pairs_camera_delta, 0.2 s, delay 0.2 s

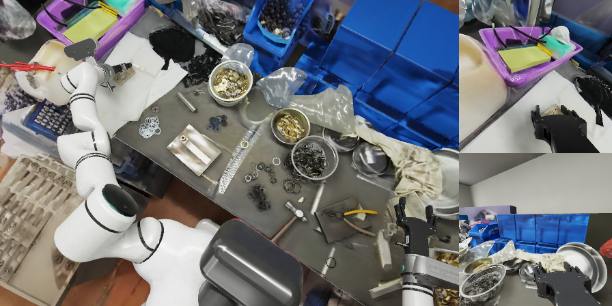R 491 143 728, 32 -81 50, 95 30 -11, 64. L -407 -315 1026, -2 -38 92, 95 -29 -9, 64. Camera 933, 0 -27 -96

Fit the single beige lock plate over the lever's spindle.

L: position x=+19 y=+20 z=-3 rotation rx=-4.1 ry=+1.2 rz=+5.7 grip=+1
